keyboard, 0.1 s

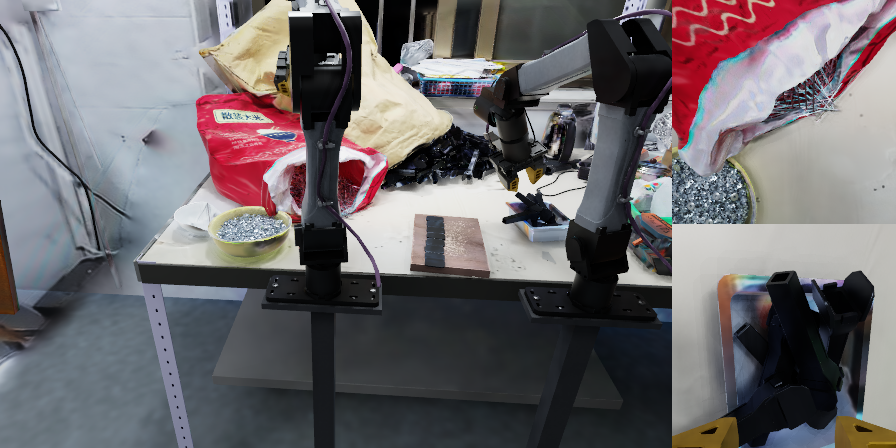R 418 407 961, 39 89 23, 90 -42 10, 32. L -42 208 960, 3 89 46, 100 1 -8, 93. Camera 521, 0 47 88, 100 0 0

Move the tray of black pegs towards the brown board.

R> a1 f6 w1 x1
